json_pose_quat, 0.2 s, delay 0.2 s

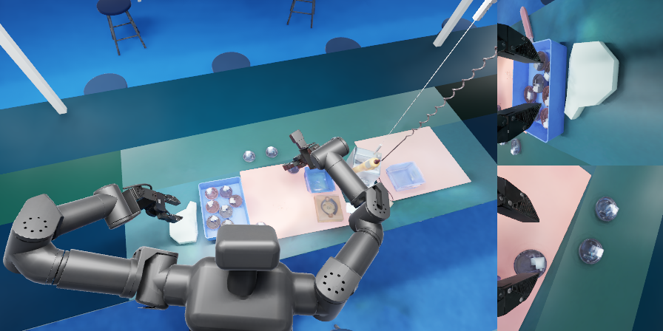R 618 -183 104, 34 31 -89, 65 -76 -1, 74. L 306 286 164, 17 -47 -87, 94 35 0, 61. Camera -90 -11 1272, 50 2 -87, 8 -100 2
{"right": {"position": [0.618, -0.183, 0.104], "rotation": [0.087, -0.912, -0.336, -0.220], "gripper": 0.074}, "left": {"position": [0.306, 0.286, 0.164], "rotation": [0.213, 0.552, 0.792, -0.149], "gripper": 0.061}}

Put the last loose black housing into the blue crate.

{"right": {"position": [0.638, -0.203, 0.063], "rotation": [0.074, -0.916, -0.331, -0.213], "gripper": 0.075}, "left": {"gripper": 0.060}}
